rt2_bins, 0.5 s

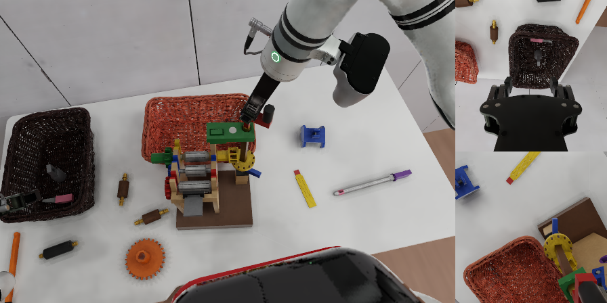R 399 -63 348, 16 20 -97, -78 63 0, 22. L 354 368 266, 50 4 -86, -9 100 0, 59. Camera 112 38 792, 44 -10 -89, -21 -98 0

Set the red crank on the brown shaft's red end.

0 128 128 118 128 126 127 176 128 128 128 128 128 128 0
